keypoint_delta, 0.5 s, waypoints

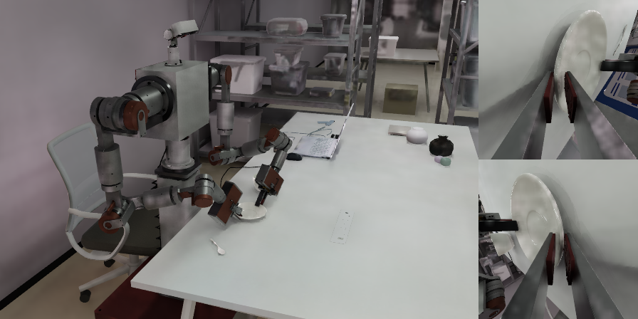R -5 865 1697, 42 74 52, -46 67 -59, 9. L 85 867 1811, -41 74 -53, -46 -67 -58, 11. Camera 889, 0 34 94, 100 0 0

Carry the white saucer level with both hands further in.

R521469504496505495504493506 L521469503506506507495491494
